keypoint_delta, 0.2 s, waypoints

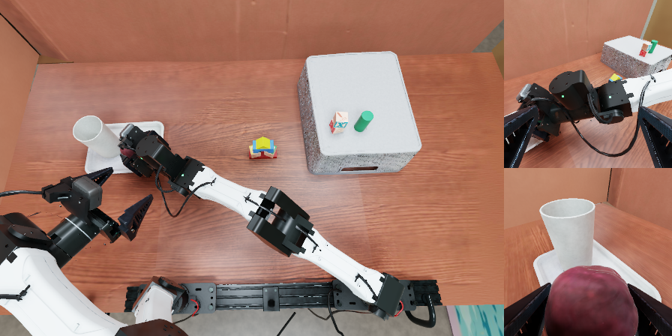R -350 692 321, -79 36 50, 54 1 84, 73. L -258 503 147, 52 31 80, 84 1 -55, 100. Camera 784, -2 94 35, 100 3 0

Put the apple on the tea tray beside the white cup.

R498532499508514504505512496 L500500500504500497497500502
